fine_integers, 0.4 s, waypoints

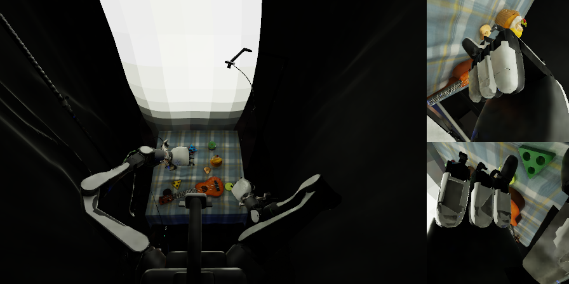R 277 -237 48, 0 -1 -100, -90 -43 0, 55, tips 40 115 72, 44 38 85, 26 79 3, 39 82 -12, 57 74 -22. L 449 93 58, -13 -7 -99, 17 -98 5, 54, tips 21 -112 82, 23 -37 89, 19 -76 14, 35 -76 4, 52 -75 -7. Camera -110 -32 1122, 55 -4 -83, -4 -100 2
27690,-23661,4793,26504,-16730,104,5536,3994,11485,7198,4414,3762,8527,2587,7942,348,3917,8192,-1210,5665,7371,-2165,44915,9301,5832,30648,2595,-2059,5398,2110,-11229,8242,2270,-3686,8880,1871,-7599,1427,3519,-7552,370,5181,-7491,-694

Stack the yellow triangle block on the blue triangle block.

27686,-23665,4790,26511,-16711,126,6000,4003,11399,7192,4415,3767,8526,2587,7942,348,3918,8193,-1208,5665,7371,-2164,37586,12710,5265,31154,-2625,44,5996,2123,-11164,8236,2270,-3690,8880,1872,-7599,1427,3520,-7552,371,5181,-7490,-694
